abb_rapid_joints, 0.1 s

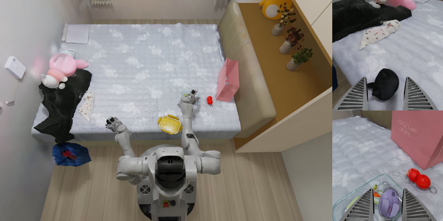R joints -24 17 6 -79 15 -44 -54, 710 -281 110, 58 -46 -67, -62 -78 0, 64. L joints 61 -8 -21 -128 -25 61 43, 466 493 83, 52 54 -66, 72 -70 0, 86. Camera -153 39 1501, 46 -2 -89, -2 -100 2
T_ROB_R: MoveAbsJ [-24.4,17.0,5.6,-79.4,15.5,-44.1,-53.9], vmax, fine, tool0;
T_ROB_R: g_MoveTo 64.0;
T_ROB_L: MoveAbsJ [60.8,-8.4,-21.3,-128.2,-25.4,61.1,42.8], vmax, fine, tool0;
T_ROB_L: g_MoveTo 85.6;

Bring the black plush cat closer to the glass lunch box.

T_ROB_R: g_MoveTo 63.8;
T_ROB_L: MoveAbsJ [59.4,-8.6,-22.0,-126.9,-25.6,61.3,43.2], vmax, fine, tool0;
T_ROB_L: g_MoveTo 87.0;
